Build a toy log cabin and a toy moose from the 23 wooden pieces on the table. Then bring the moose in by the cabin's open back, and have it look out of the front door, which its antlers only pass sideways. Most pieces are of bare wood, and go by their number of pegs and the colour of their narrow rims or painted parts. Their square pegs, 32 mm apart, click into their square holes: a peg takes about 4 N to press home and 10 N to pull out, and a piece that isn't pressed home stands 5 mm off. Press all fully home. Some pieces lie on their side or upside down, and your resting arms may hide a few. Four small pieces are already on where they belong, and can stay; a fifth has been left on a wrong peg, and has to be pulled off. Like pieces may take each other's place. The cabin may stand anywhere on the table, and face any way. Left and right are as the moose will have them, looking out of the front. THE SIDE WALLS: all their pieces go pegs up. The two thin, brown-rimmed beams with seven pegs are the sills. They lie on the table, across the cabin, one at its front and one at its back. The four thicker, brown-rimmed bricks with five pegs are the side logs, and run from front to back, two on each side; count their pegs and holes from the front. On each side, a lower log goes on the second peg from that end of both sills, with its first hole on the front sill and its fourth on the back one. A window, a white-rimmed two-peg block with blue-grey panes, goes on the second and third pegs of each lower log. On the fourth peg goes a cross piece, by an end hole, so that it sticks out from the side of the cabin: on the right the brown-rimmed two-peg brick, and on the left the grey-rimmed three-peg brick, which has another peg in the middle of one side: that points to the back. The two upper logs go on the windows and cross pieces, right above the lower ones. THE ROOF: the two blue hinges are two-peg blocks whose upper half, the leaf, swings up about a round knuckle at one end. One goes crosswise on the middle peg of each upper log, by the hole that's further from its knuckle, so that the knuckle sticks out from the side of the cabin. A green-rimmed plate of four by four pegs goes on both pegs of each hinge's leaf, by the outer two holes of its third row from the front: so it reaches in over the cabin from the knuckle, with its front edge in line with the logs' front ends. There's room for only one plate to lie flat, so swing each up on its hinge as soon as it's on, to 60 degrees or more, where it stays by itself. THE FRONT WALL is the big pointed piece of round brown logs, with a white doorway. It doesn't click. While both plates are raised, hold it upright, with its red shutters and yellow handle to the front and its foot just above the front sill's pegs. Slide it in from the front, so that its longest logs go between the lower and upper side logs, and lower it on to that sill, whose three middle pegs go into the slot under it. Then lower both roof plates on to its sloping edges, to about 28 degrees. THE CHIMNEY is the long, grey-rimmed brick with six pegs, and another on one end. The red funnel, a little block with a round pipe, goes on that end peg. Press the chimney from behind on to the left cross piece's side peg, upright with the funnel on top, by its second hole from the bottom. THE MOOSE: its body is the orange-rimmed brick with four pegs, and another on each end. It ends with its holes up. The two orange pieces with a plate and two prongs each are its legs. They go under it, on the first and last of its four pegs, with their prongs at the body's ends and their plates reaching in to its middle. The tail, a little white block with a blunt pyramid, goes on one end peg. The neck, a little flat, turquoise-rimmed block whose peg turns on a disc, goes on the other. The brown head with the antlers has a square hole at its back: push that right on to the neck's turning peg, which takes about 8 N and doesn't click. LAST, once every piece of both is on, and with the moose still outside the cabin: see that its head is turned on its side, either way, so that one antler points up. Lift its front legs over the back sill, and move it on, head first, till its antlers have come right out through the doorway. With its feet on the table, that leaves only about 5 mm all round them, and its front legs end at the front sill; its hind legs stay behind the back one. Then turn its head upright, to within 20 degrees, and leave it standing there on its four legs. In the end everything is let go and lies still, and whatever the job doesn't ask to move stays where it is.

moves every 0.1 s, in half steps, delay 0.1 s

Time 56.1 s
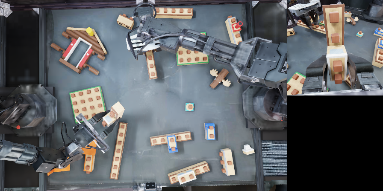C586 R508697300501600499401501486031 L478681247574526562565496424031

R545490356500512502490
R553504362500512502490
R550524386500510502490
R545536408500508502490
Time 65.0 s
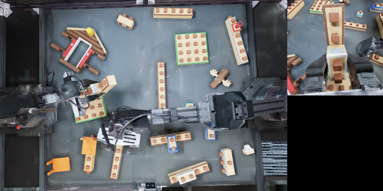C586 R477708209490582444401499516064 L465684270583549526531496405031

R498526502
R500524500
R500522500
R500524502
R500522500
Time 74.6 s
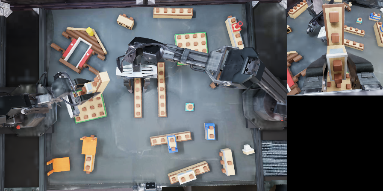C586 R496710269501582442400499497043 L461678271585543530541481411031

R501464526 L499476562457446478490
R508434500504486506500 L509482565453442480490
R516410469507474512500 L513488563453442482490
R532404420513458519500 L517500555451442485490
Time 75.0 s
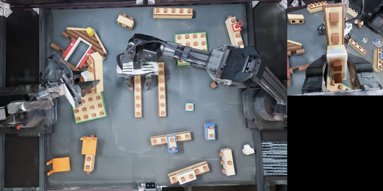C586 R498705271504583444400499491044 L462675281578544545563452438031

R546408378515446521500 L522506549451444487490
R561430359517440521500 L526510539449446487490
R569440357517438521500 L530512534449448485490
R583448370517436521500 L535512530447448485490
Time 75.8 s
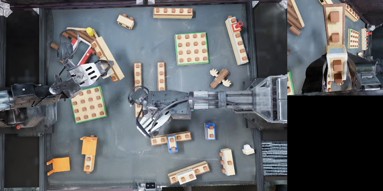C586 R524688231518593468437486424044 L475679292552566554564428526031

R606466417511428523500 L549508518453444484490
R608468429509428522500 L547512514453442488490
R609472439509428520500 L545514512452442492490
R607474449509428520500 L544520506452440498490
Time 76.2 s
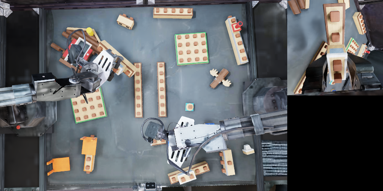C586 R542683218517597482477486404044 L483682294538578549543438565031

R606476457507428520500 L544522498452442500490
R606478467507428518500 L545522486450444505490
R601480475507428518500 L545522478447446509490
R597484483507428518500 L556518467445452513490
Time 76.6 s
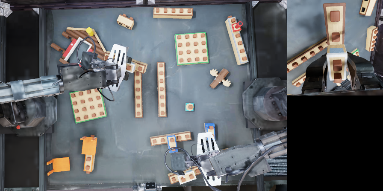C586 R559679212512599492522490403044 L491687292519592533518463591031

R593488489507430516500 L564518459443456515490
R578492494505440514500 L576516464449466513490
R566496499505448512500 L583512474457476510490
R552502503503458510500 L567516489476486505490
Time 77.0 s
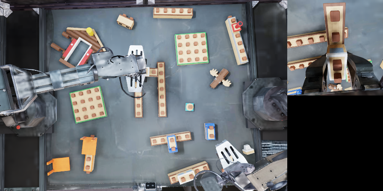C586 R573677211504600498557496418044 L503693286504600506500494600031

R542504502504464508500 L546516502488492499490
R534514502504470506500 L524516505496496496490
R528520501504476506500 L512514507
R518516501502484502500 L506502508500496494490
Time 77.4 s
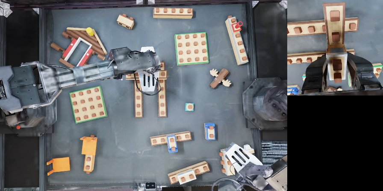C586 R579678212500600501571500429044 L509699285502600500498500600031

R510510499502492500500 L504494506
R504506498 L498490506
R504504498 L498490506
R504504496 L498488506
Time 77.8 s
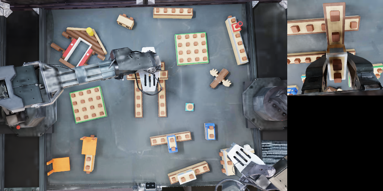C586 R580678212500600501573501431044 L510699285503600500498500600031

R504504498 L498488506
R504504498 L498490506
R502504498 L500486504
R502504498 L502486502
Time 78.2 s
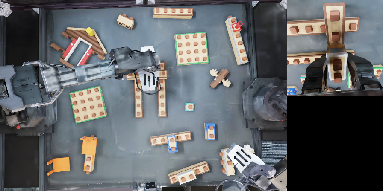C586 R580679212499600501573501432044 L509700286503600500496500600031

R502504500 L502488500
L500492500
hold
hold
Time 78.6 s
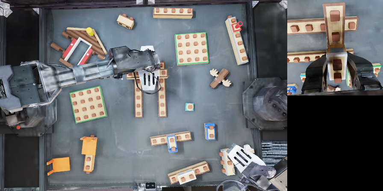C586 R580679212500600501573501432044 L509698286504600500496500600031

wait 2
L498502504500500502490
L494504508500500504490
L494504510
L496506508500500504490
L498508508
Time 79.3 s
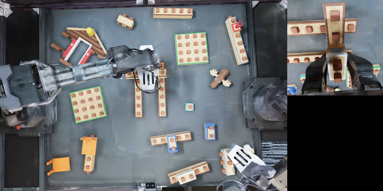C586 R580679212500600501573501432044 L508698287502600500495500600031

L500510506
L500510504
L502508504
L500510504
L502508504
L502508504
L502508502
L500508500
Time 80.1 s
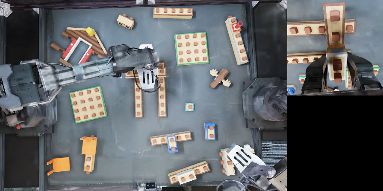C586 R580679212500600501573501432044 L508699287502600500495500600031

L500504500
hold
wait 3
L500494498500498502490
L500488494
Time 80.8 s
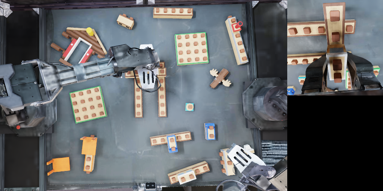C586 R580679212500600501573501432044 L508699288501600500496500600031

L500492496498500502490
L498500498
L498506500
L498510502
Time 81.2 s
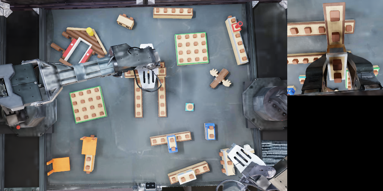C586 R580679212500600501573501432044 L508698287501600500496500600031

L496510502
L496508500
L496508498
L494508498
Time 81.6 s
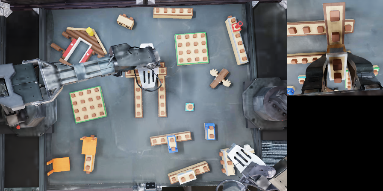C586 R580679212500600501573501432044 L508699288501600500496500600031

L496506498
L496504496
L496504498
L496504498
L496504500
L500500500
hold
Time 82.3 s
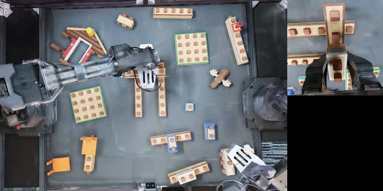C586 R580679212500600501573501432044 L507700288501600499495501600031

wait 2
L500502498
L498502498
L498506498
L500508498
L502510498
L502512500
L502510498
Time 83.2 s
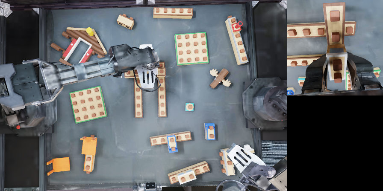C586 R580679212500600501573501432044 L507700288501600499495501600031

L500510498
L500508498
L500508500
L498508500
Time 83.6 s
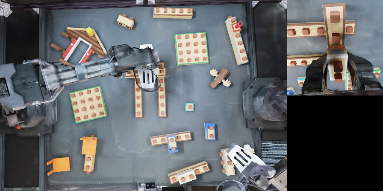C586 R580679212500600501573501432044 L508701288501600500495500600031

L500506498
L500504498
L500504498
hold
hold
L500504498
L498504498
hold
L500504498
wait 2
L500496500
L500490498
L500482500
L500480498
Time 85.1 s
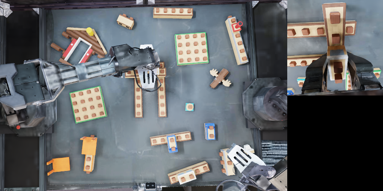C586 R580679212500600501573501432044 L507701288500600499495501600031

L504474494
L508470492
L510472497
L512474499
